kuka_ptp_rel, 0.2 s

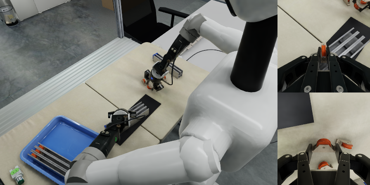R joints -84 -23 139 -82 27 5 36, 449 -231 31, 34 -12 -93, 93 -11 36, 50. L joints -53 35 -92 -100 -24 22 -22, 412 43 85, 47 -53 -71, -75 -66 0, 14. Camera -22 428 881, 43 -50 -75, -76 -65 0

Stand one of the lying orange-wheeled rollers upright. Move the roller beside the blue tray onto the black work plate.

R: PTP_REL {A1 0.95, A2 -2.19, A3 -1.36, A4 -2.51, A5 -0.53, A6 5.53, A7 -0.71}
R: GRIP(39.1)
L: PTP_REL {A1 -0.12, A2 -0.68, A3 -1.82, A4 -2.57, A5 -2.03, A6 -0.73, A7 -0.59}
L: GRIP(0.0)
